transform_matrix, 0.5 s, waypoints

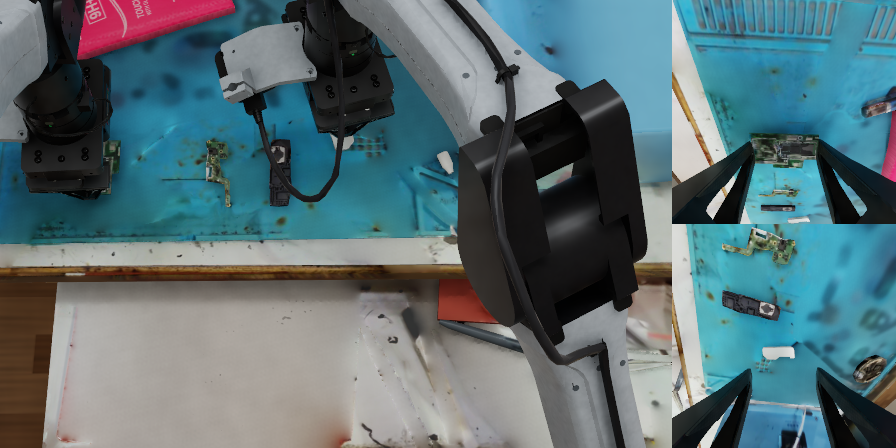R 416 -20 62, 1 2 -100, 96 27 2, 67. L 372 205 25, 0 -2 -100, 100 5 0, 66. Camera -3 13 858, 35 -4 -94, -2 -100 3
right matrix: -0.271 0.962 0.014 0.416 0.962 0.271 0.022 -0.020 0.017 0.019 -1.000 0.062; gripper: 0.067
left matrix: -0.051 0.999 -0.002 0.372 0.999 0.051 -0.016 0.205 -0.016 -0.003 -1.000 0.025; gripper: 0.066

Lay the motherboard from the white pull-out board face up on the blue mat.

right matrix: -0.288 0.958 -0.018 0.412 0.958 0.288 -0.005 -0.026 0.000 -0.018 -1.000 0.047
left matrix: -0.060 0.998 -0.022 0.365 0.998 0.060 -0.002 0.207 -0.001 -0.022 -1.000 0.018; gripper: 0.056
